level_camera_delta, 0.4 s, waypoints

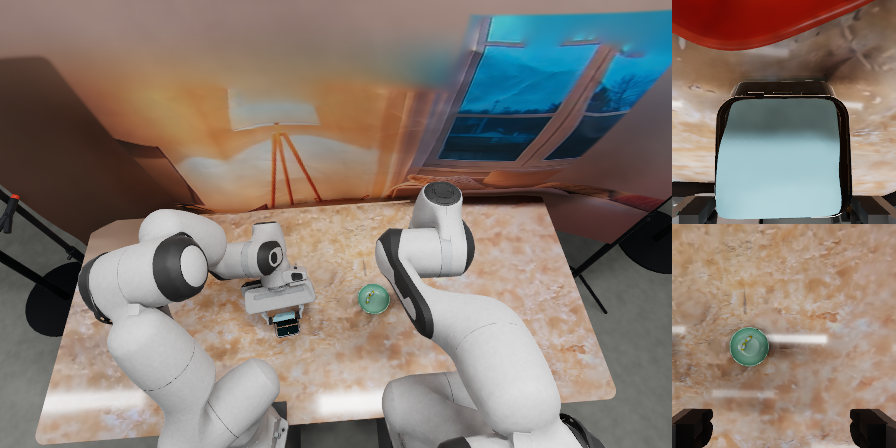R 188 920 438, -1 100 -2, 100 1 7, 78. L -168 1157 369, 15 67 -73, 98 0 20, 72. Camera 1235, -1 86 51, 100 2 0

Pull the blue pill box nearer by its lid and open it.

L507496517481502496496
